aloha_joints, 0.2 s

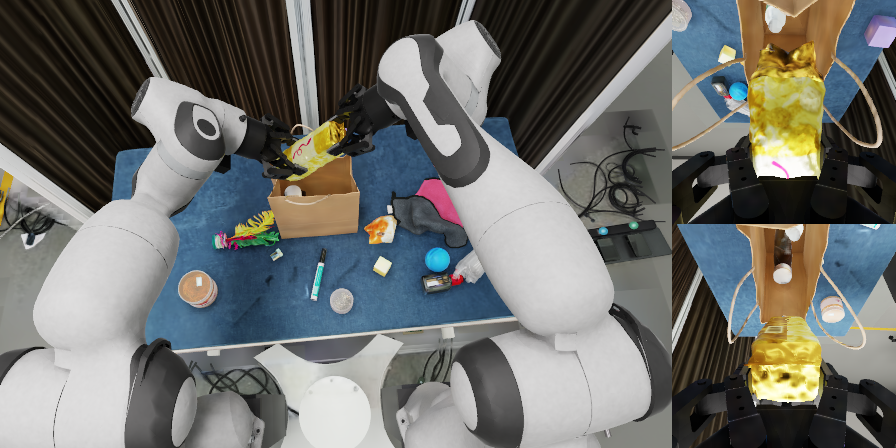R joints 26 -5 -20 -116 46 109 33, 526 -44 419, -1 71 -71, -100 -2 0, 50. L joints 15 -4 -22 -123 -53 117 -118, 523 31 352, 3 -71 -71, 100 3 0, 50. Camera 54 -29 1165, 36 -1 -93, -6 -100 -1
[0.255, -0.068, -0.391, -2.153, -0.923, 2.036, -2.059, 0.59, 0.457, -0.084, -0.357, -2.020, 0.804, 1.896, 0.579, 0.59]

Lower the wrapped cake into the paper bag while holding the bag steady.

[0.254, -0.068, -0.391, -2.153, -0.923, 2.035, -2.059, 0.88, 0.457, -0.080, -0.359, -2.016, 0.805, 1.891, 0.579, 0.59]
